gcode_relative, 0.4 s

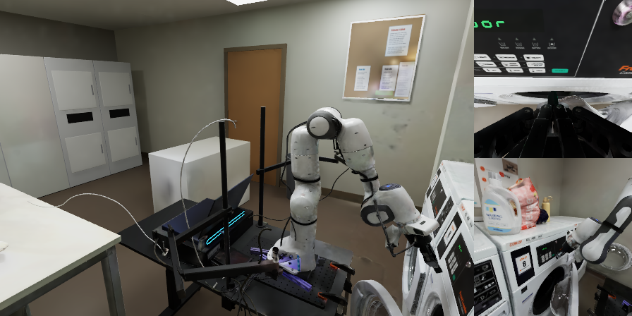R 487 16 -166, 57 1 -82, 1 -100 0, 0. Camera 267 -1027 483, -49 82 -28, 86 51 0

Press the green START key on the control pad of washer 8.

G91 G1 X15.7 Y-7.1 Z-0.8 A0.0 B0.0 C-0.2 S0.1
